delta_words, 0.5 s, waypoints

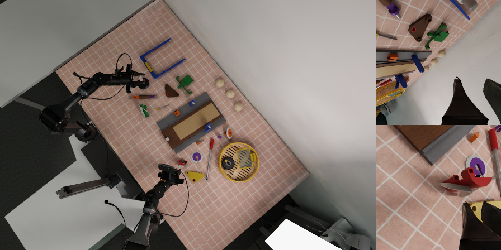R -55 1316 -59, 43 80 42, 90 -37 -22, 19. L -231 1179 413, 80 55 23, 12 -52 85, 32. Camera 1400, 0 99 14, 100 0 0

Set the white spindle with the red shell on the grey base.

R left 1 down 4 near 3 tipaway 0 open 1 L right 1 up 8 tipaway 1 tipright 1 open 1
